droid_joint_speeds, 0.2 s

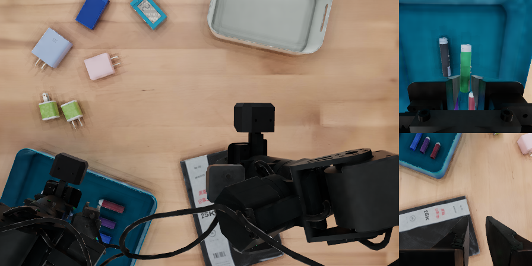R joints 15 99 92 -55 7 12, -76 -42 211, 1 49 -87, 100 -2 1, 16. L joints -31 95 58 -51 0 -11, -150 221 52, -1 -2 -100, 93 -36 0, 14. Camera 4 -3 858, -4 -1 -100, -1 -100 1

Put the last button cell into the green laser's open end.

[0.00, 0.00, 0.00, 0.00, 0.00, 0.00, 0.80, 0.00, 0.22, -0.26, 0.48, 0.00, 0.00, 1.00]
